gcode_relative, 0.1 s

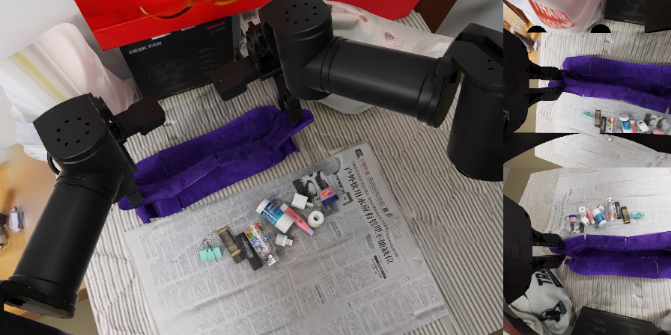R 501 -111 115, -21 -10 -97, 98 3 -21, 17. L 464 239 114, -20 7 -98, -96 -20 18, 14. Camera 192 100 961, 27 -11 -96, -39 -92 -1

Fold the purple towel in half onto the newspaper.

T1 G91 G1 X1.4 Y-0.9 Z-1.0 A0.1 B-0.1 C0.0 S11.4
T2 G91 G1 X1.4 Y-0.7 Z-1.2 A0.0 B-0.4 C0.2 S8.7
